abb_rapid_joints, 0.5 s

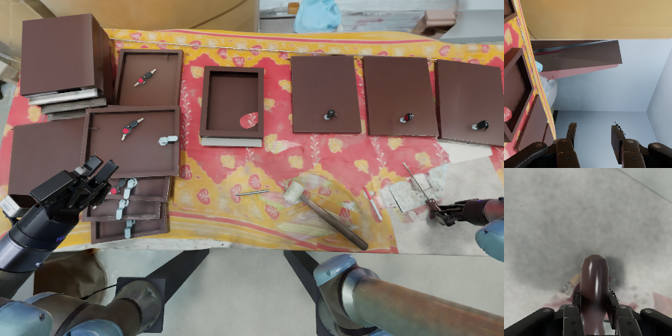R joints 25 -76 125 -140 -90 -93, 317 -686 17, 0 0 -100, -48 88 0, 30. L joints 77 -121 135 -11 113 -89, 400 269 332, 81 -58 -3, 3 -2 100, 40. Camera 325 -34 730, 19 0 -98, 2 -100 0
T_ROB_R: MoveAbsJ [25.1,-75.9,125.3,-140.1,-89.9,-92.8], vmax, fine, tool0;
T_ROB_R: g_MoveTo 30.2;
T_ROB_L: MoveAbsJ [77.1,-121.2,134.7,-11.5,112.7,-88.6], vmax, fine, tool0;
T_ROB_L: g_MoveTo 40.1;

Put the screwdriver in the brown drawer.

T_ROB_R: MoveAbsJ [25.0,-79.5,123.7,-135.0,-89.9,-92.9], vmax, fine, tool0;
T_ROB_R: g_MoveTo 0.0;
T_ROB_L: g_MoveTo 40.2;
